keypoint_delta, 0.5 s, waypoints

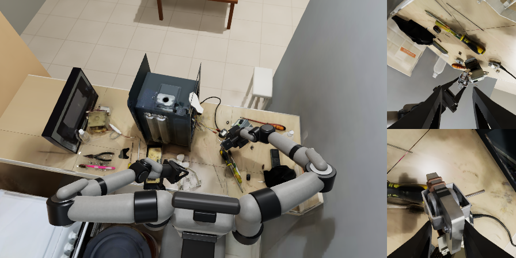R 199 1090 502, -40 91 9, -55 -32 77, 31. L -21 1026 325, 76 62 20, -56 46 69, 31. Camera 1242, 2 89 46, 100 -2 0

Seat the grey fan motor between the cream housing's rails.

R512517428412447498444456438 L573519494538470483516471458
